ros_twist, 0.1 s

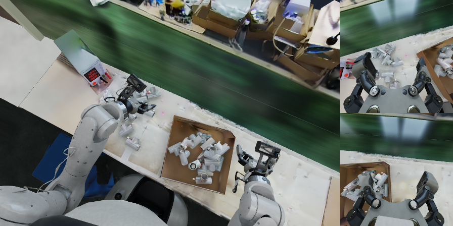R 450 -278 206, 81 8 -59, 9 -100 0, 121. L 460 220 213, 76 -16 -62, -25 -97 -6, 108. Camera 245 -6 916, 27 13 -95, 44 -90 0

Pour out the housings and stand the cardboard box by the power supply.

right_twist: {linear: {x: -0.020, y: -0.095, z: 0.001}, angular: {x: -0.03, y: 0.00, z: -0.20}}
right_gripper: {position: 0.121}
left_twist: {linear: {x: 0.015, y: -0.076, z: -0.018}, angular: {x: 0.12, y: 0.05, z: -0.29}}
left_gripper: {position: 0.095}
